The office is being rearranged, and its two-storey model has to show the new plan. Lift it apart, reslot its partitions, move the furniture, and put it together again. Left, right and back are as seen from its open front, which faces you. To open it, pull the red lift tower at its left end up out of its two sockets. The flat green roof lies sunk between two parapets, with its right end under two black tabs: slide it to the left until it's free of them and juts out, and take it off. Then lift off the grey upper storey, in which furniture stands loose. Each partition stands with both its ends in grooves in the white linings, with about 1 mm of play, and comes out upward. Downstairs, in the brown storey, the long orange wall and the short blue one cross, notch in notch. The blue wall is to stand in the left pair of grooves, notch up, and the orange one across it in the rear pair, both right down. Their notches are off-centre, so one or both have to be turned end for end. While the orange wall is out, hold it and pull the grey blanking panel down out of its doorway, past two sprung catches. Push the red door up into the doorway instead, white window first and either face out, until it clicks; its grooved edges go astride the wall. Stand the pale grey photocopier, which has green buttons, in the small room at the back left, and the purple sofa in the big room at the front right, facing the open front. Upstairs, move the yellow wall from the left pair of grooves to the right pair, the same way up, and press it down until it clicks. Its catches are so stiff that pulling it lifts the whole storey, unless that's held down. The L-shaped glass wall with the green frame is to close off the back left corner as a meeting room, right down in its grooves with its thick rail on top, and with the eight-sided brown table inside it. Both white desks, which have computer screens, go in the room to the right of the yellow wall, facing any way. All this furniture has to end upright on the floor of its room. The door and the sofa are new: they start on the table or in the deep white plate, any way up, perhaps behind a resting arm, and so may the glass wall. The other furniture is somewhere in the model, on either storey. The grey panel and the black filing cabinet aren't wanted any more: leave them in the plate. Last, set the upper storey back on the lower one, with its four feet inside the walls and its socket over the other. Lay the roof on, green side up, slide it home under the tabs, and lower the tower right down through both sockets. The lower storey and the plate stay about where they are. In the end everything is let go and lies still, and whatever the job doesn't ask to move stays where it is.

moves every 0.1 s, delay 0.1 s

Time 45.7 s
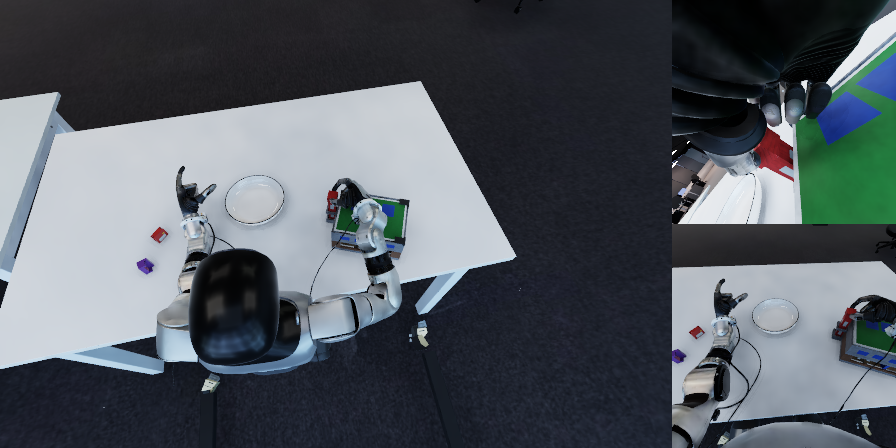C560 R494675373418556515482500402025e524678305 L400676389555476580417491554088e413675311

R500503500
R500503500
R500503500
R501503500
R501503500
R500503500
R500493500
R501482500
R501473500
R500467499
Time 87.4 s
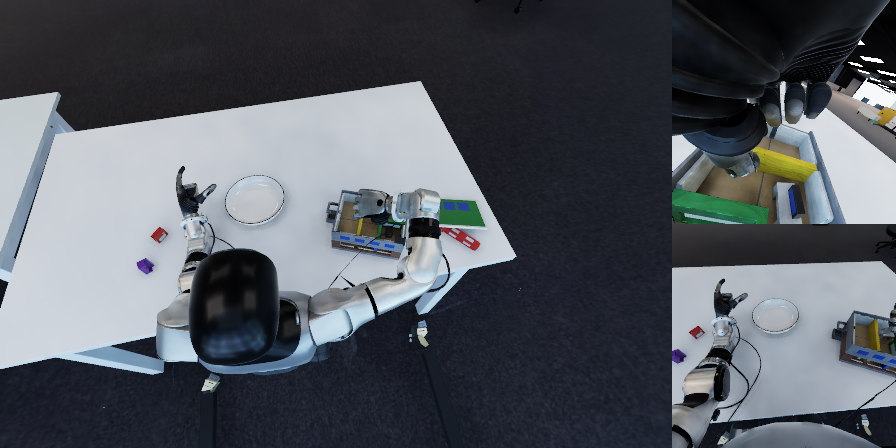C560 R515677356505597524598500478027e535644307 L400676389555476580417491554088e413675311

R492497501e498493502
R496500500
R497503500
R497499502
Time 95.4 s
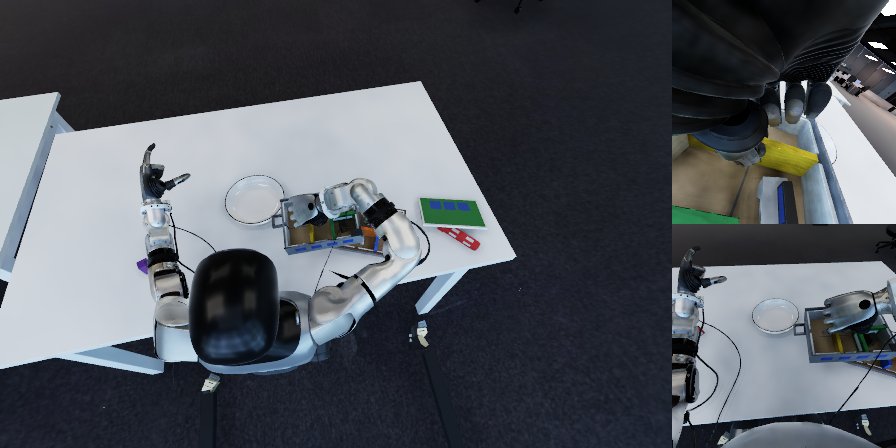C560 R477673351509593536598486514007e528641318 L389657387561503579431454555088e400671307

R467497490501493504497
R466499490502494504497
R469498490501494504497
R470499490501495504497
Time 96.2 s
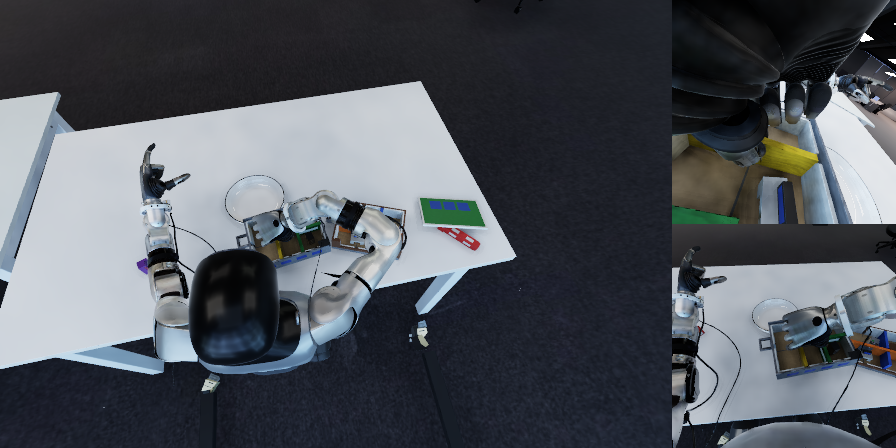C560 R457677342500594534595489529007e518646326 L389657387561503579431454555088e400671307

R473506490499495502497
R476507491500496501497
R478508492500496501497
R476509490499495501497
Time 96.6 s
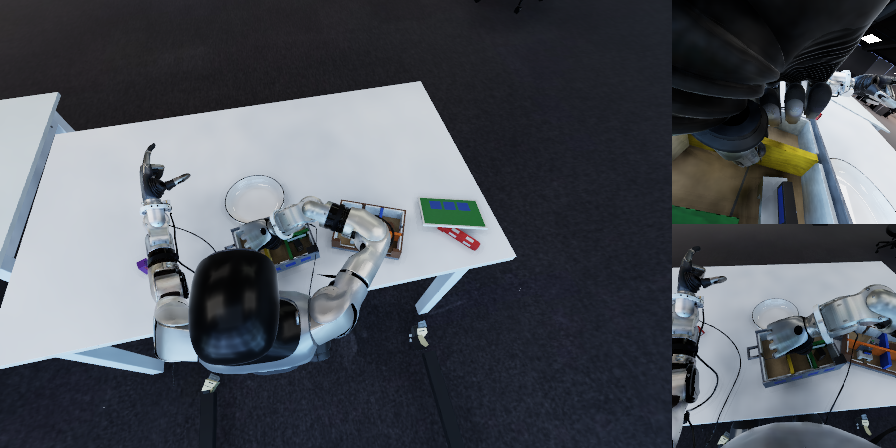C560 R449681337498595531593491536007e513649329 L389657387561503579431454555088e400671307

R485503496500497502497
R487503499500499502497
R489504500500499501497
R487504498500498501497
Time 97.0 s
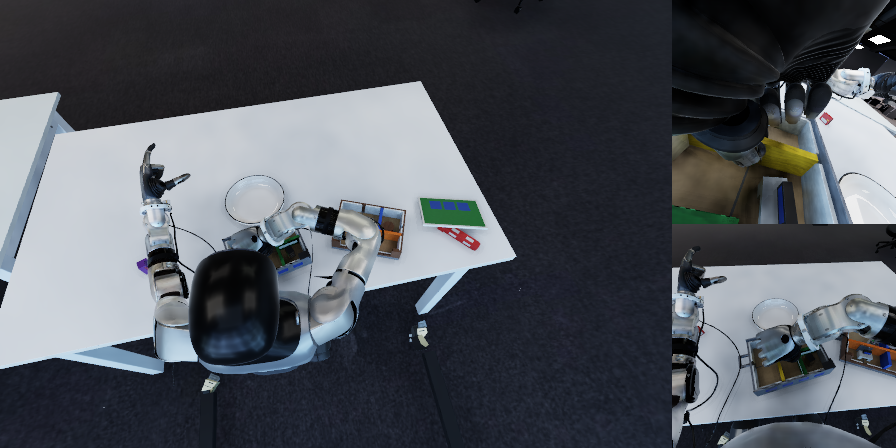C560 R444685334497596528591491540007e509651331 L389657387561503579431454555088e400671307

R489503499
R490501500500498502497
R491500500
R491500500
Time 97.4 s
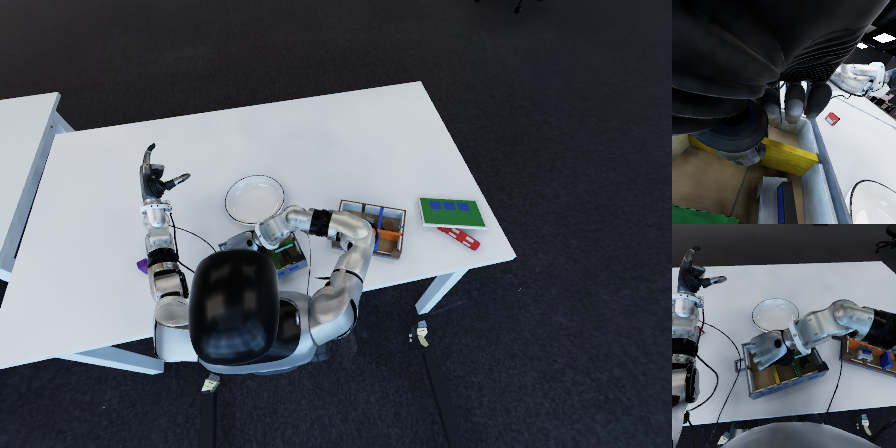C560 R441688333497596527590491542007e505653331 L389657387561503579431454555088e400671307

R492501499501498502497
R492499500
R494497502
R495495502
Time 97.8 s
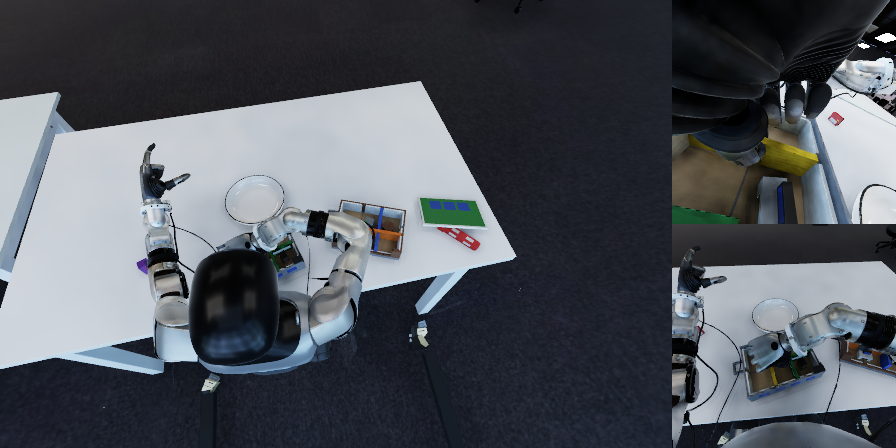C560 R440690332497596526590491543007e504654332 L389657387561503579431454555088e400671307

R495495502
R495494502
R495494502
R497495502
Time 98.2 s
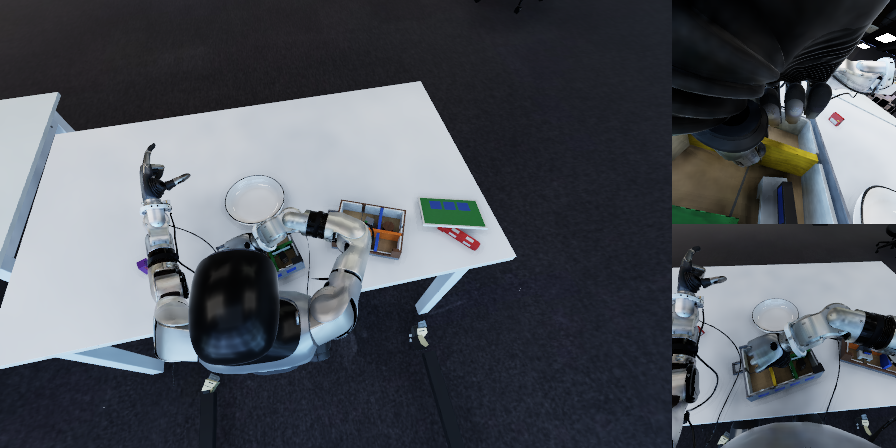C560 R439690332497596526590491543007e504654332 L389657387561503579431454555088e400671307

R497495502
R498496502
R499497501
hold
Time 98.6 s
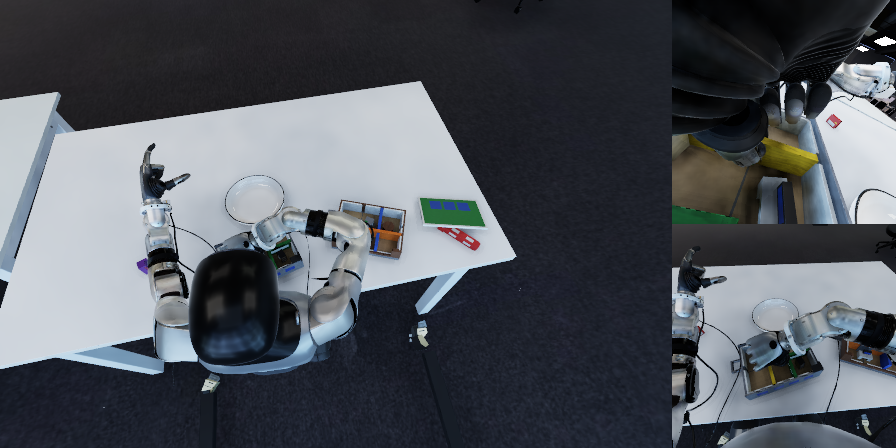C560 R438689333495596527590492543007e504654332 L389657387561503579431454555088e400671307

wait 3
R500503499499499499497
R500506498
R500509497498498499497
R502508498
R502510498
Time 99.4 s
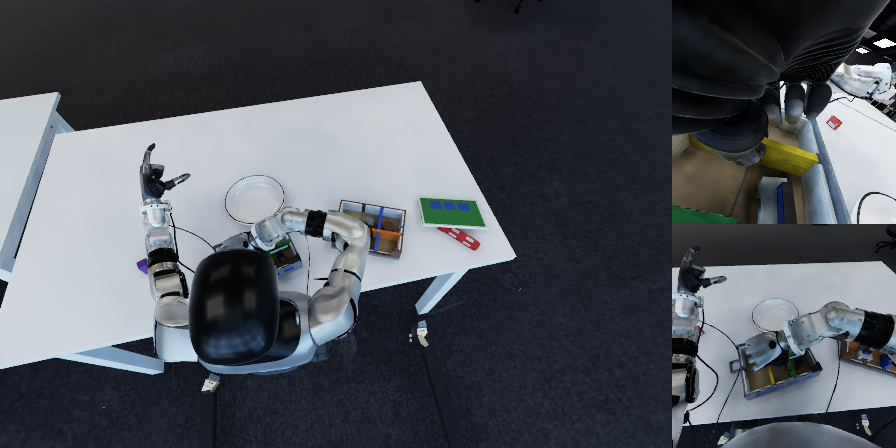C560 R438689332494596527589493544007e503654332 L389657387561503579431454555088e400671307

R502510499
R502511499
R501511499
R501512498
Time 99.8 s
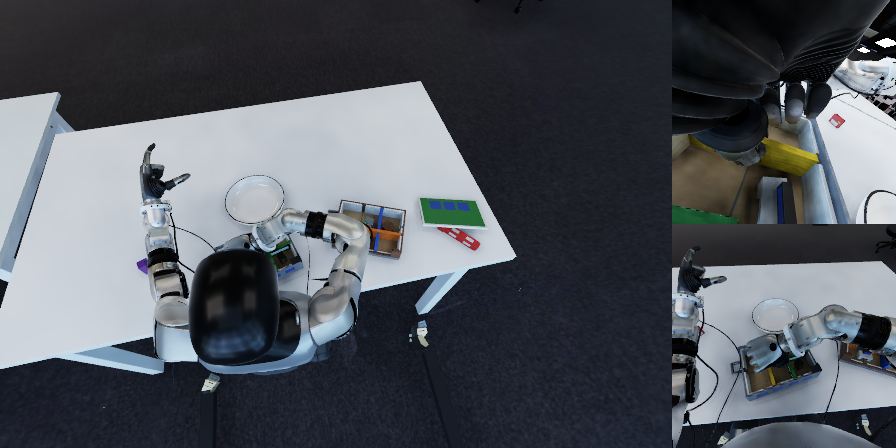C560 R438692332495596526589493545007e503655332 L389657387561503579431454555088e400671307

R501511499
R501511499
R501511499
R501510499
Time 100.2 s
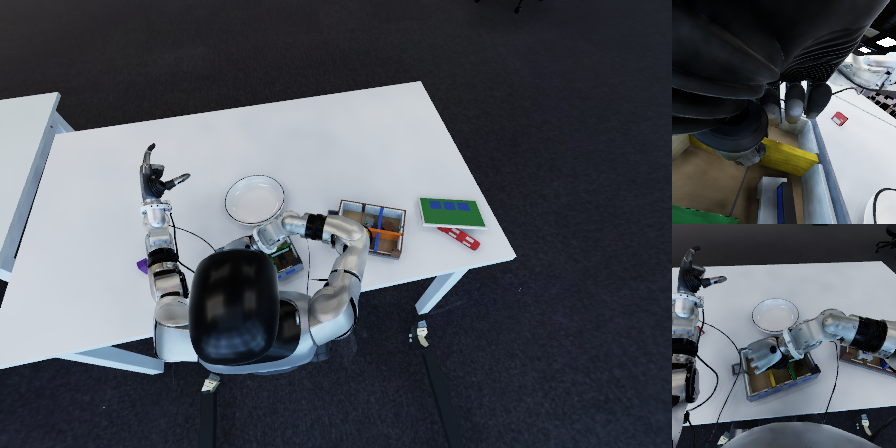C560 R438694332495596526589493545007e503657331 L389657387561503579431454555088e400671307

R501508499
R501505499
R501505498
R501505498
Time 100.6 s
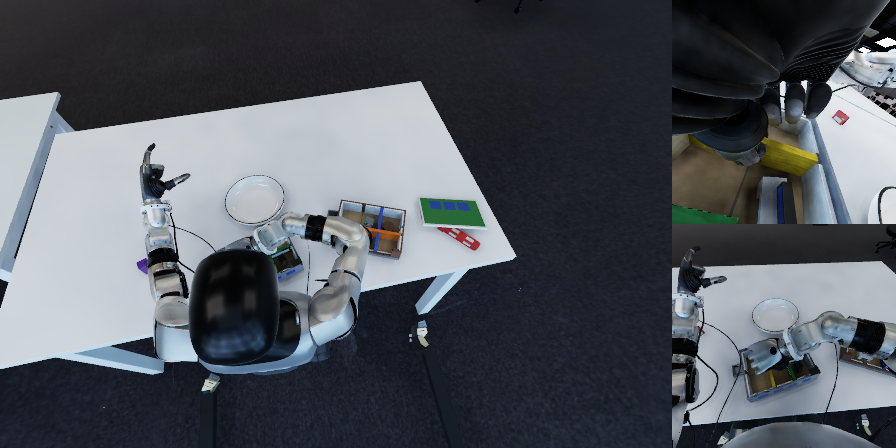C560 R438695332494596526589493545007e503657331 L389657387561503579431454555088e400671307

R501505498
R502504498
R502504498
R500500500500500500497
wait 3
R500500500500500500528
R500500500500500500528
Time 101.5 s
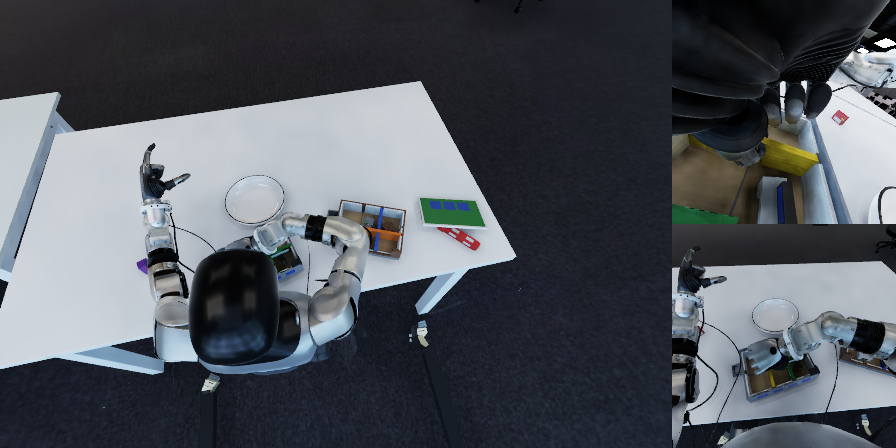C560 R438695332494596526589494545011e503657331 L389657387561503579431454555088e400671307

R500500500500500500518
hold
hold
hold
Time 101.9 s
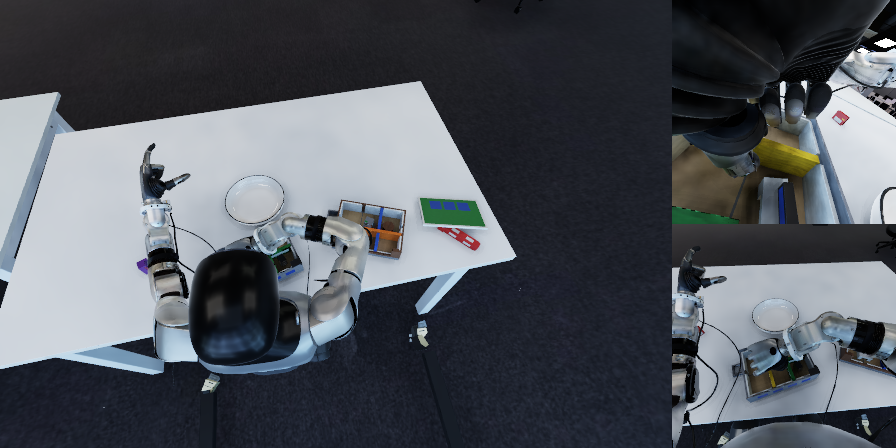C560 R438695332494597525589494545027e503657331 L389657387561503579431454555088e400671307

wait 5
R500488500
R500476500
R502466498498500500500
R504465494496499500500
R517478489490499499500
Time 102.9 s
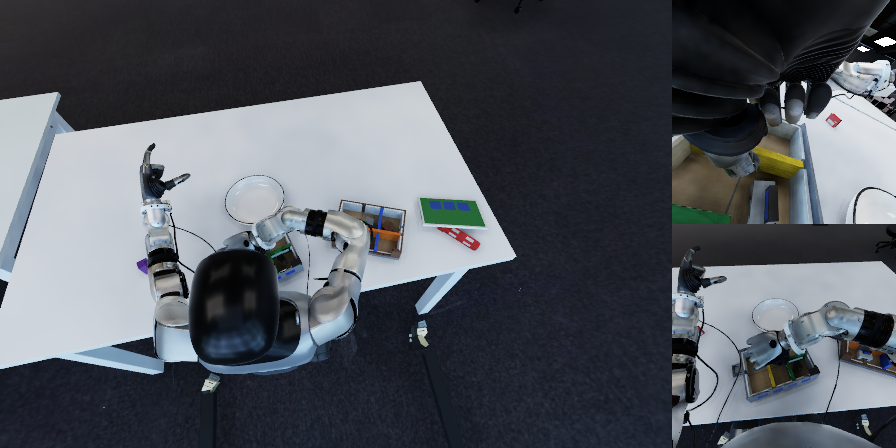C560 R439687334496596527590492543027e505653332 L389657387561503579431454555088e400671307

R526491485487499498500
R530499484486499498500
R518499487490498499500
R514500488491498499500
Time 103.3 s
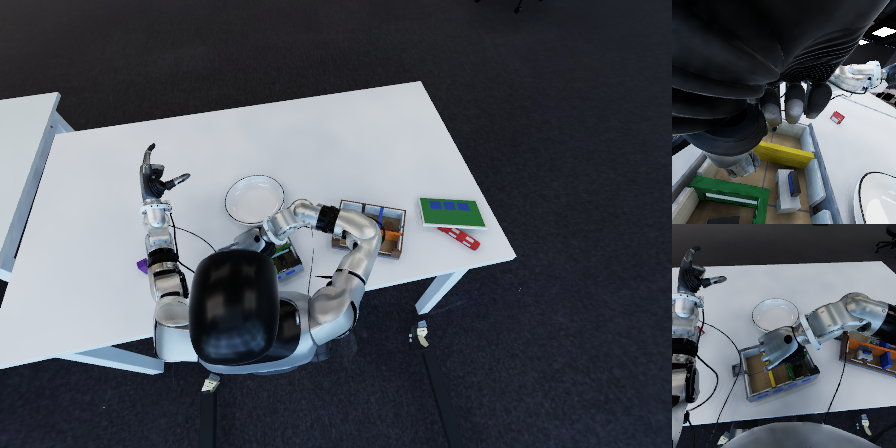C560 R448685331499599515590494543027e510651330 L389657387561503579431454555088e400671307

R513501489492498499500
R515502490492499499500
R512502490492498499500
R510501491493499499500
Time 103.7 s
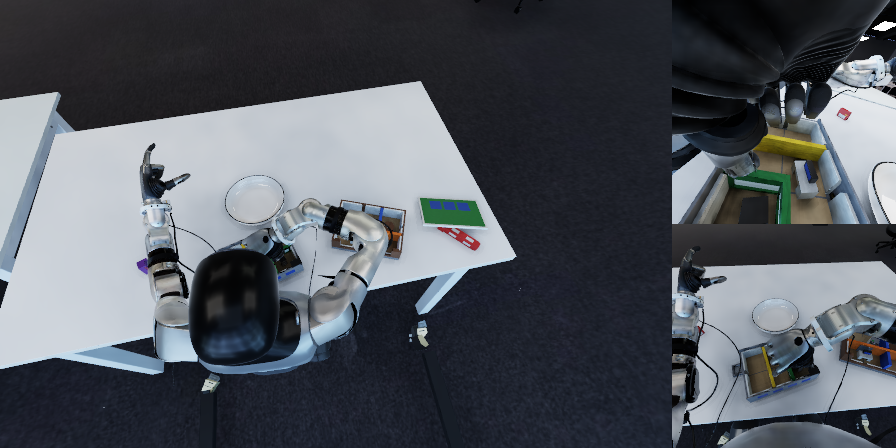C560 R452685329500600509590496544027e513651329 L389657387561503579431454555088e400671307

R509501493494499499500
R508501494495500500500
R508502493494499500500
R508501494494500500500
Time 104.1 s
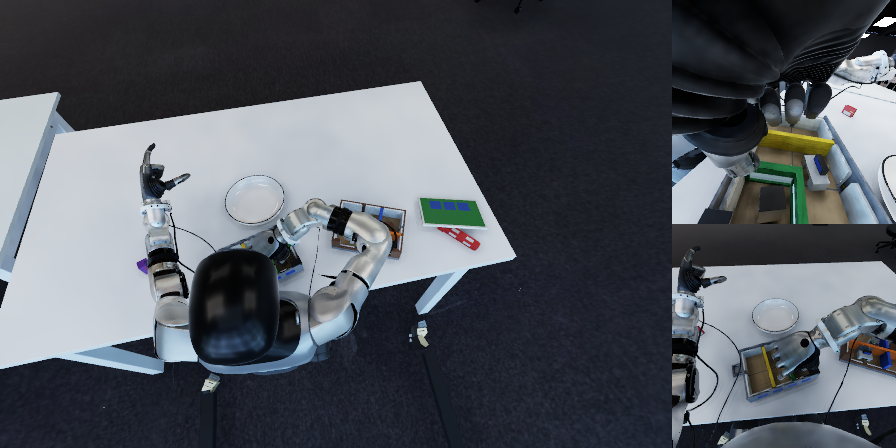C560 R456686327502600504590497544027e515651328 L389657387561503579431454555088e400671307

R505500494495499500500
R503500496497500500500
R501500496
R500500497
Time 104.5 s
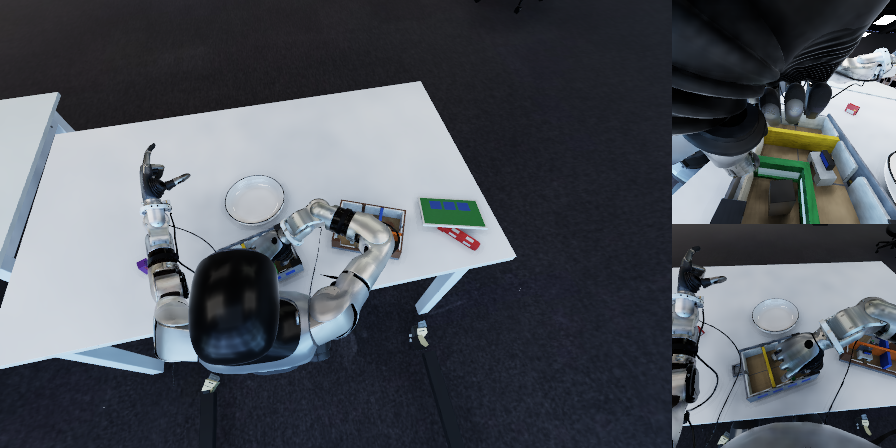C560 R457686327502600501589498545027e516651327 L389657387561503579431454555088e400671307

R499500497
R499500497
R499500497
R500499498
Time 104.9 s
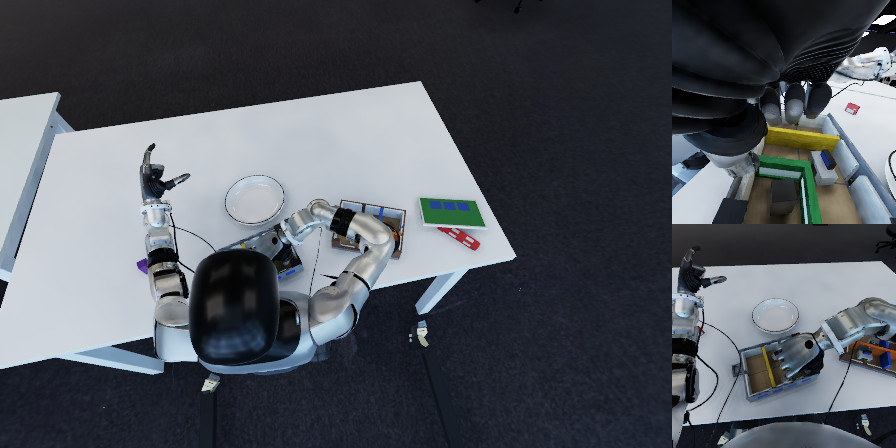C560 R457686326502600500589498545027e516651327 L389657387561503579431454555088e400671307

hold
hold
hold
hold
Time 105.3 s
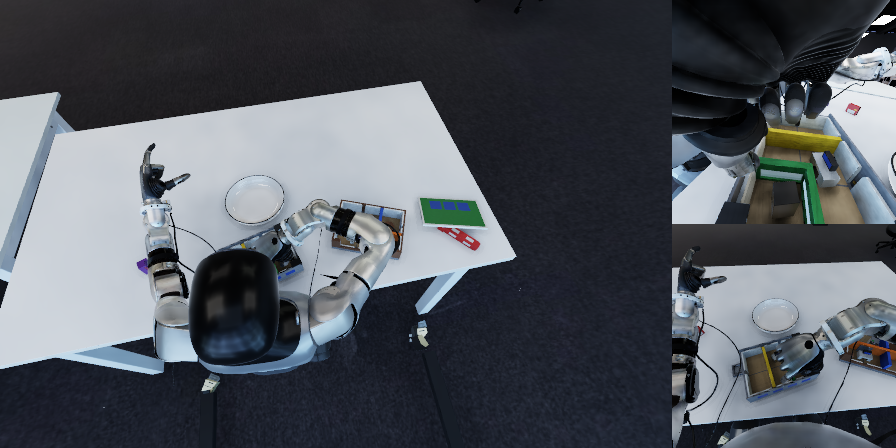C560 R457686326502600500589499545028e517651327 L389657387561503579431454555088e400671307

R501497503502507500500
R501493506504515501500
R501491509506521501500
R499490509506522502500
R499492509506522503500
